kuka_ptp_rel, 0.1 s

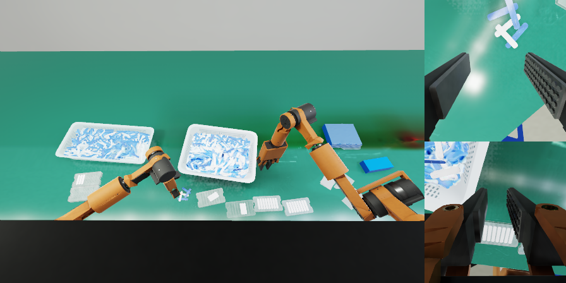R joints 136 -79 -126 -67 32 101 16, 443 -227 132, 0 0 -100, 19 -98 0, 21. L joints -97 -89 145 -94 -6 98 -2, 352 177 89, 0 1 -100, -81 -59 0, 57. Torso joints 67. Base. Camera 60 0 944, 53 0 -85, 0 -100 0

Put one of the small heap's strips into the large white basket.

R: PTP_REL {A1 -0.39, A2 0.75, A3 0.24, A4 -0.89, A5 0.27, A6 0.29, A7 -0.14}
R: GRIP(22.2)
L: PTP_REL {A1 -0.08, A2 0.00, A3 0.38, A4 0.42, A5 -0.16, A6 -0.42, A7 0.90}
L: GRIP(59.5)
